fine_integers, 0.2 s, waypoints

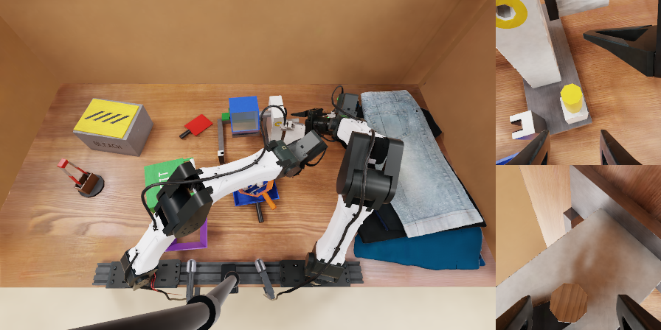R 485 -218 105, 50 72 -49, -65 -7 -76, 53. L 366 -181 118, 69 -11 -72, -17 -99 -2, 33. Camera -48 -50 805, 46 0 -89, 0 -100 0
48475,-21806,10537,-17614,11095,-565,5306,36614,-18138,11772,28569,-2581,11618,3317

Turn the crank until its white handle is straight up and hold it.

49178,-21671,10360,-17630,11218,-751,5420,36430,-18051,11470,28639,-2647,11538,3366
